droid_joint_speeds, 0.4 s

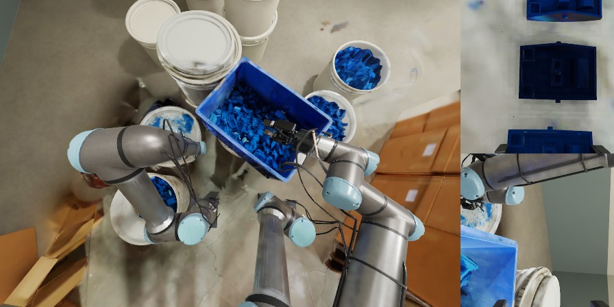R joints 55 -119 133 -83 -19 -22, 416 -52 835, 45 84 -31, 15 27 95, 70. L joints 97 -42 123 -172 -80 92, 452 467 310, -1 17 -98, 100 8 0, 67. Camera 248 74 1308, 13 1 -99, 2 -100 -1

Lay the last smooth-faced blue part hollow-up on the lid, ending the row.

[0.00, 0.00, 0.00, 0.00, 0.00, 0.00, 0.19, 0.00, 0.00, 0.00, 0.00, 0.00, 0.00, 0.69]
